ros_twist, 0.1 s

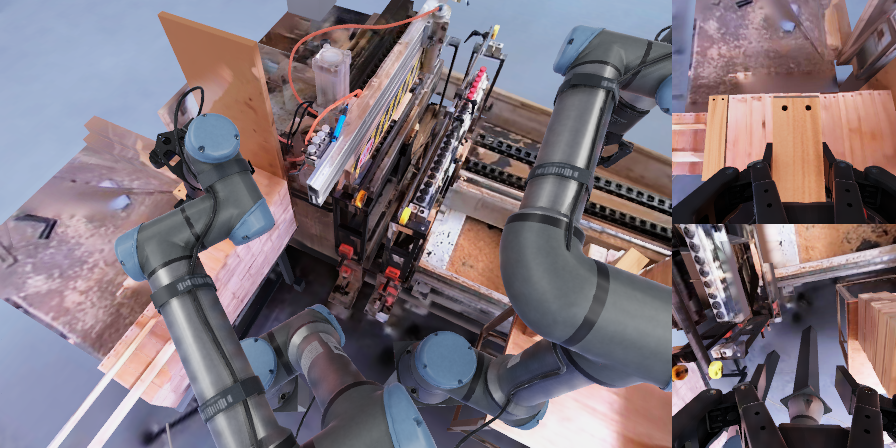R 378 -509 498, -8 23 -97, -64 -76 -13, 64. L 329 309 486, 25 41 -88, 85 -53 -1, 43. Camera -132 11 1172, 49 0 -87, -4 -100 -2

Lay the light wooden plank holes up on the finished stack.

right_twist: {linear: {x: 0.000, y: 0.000, z: 0.000}, angular: {x: 0.00, y: 0.00, z: 0.00}}
right_gripper: {position: 0.064}
left_twist: {linear: {x: 0.091, y: 0.120, z: -0.244}, angular: {x: -0.08, y: 0.08, z: 0.07}}
left_gripper: {position: 0.003}
